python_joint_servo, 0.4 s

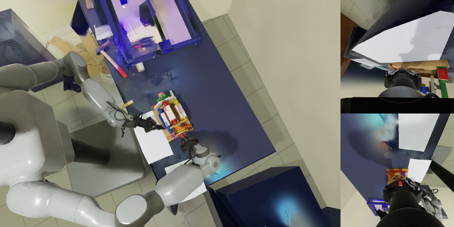R joints 37 56 -102 55 -122 -6 65, 589 -175 171, -6 50 -86, -99 -12 0, 16. L joints 26 -62 55 -88 117 2 35, 516 -68 29, 75 -45 -49, 43 89 -15, 0. Camera 461 -308 1344, 9 23 -97, 93 -36 0
right.servo_j([0.654, 0.970, -1.784, 0.955, -2.125, -0.105, 1.128])
right.gripper.move(0.016)
left.servo_j([0.446, -1.079, 0.965, -1.539, 2.050, 0.037, 0.607])
left.gripper.move(0.000)

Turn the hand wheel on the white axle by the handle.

right.servo_j([0.660, 0.946, -1.794, 1.005, -2.137, -0.099, 1.101])
right.gripper.move(0.000)
left.servo_j([0.447, -1.079, 0.969, -1.537, 2.046, 0.029, 0.604])
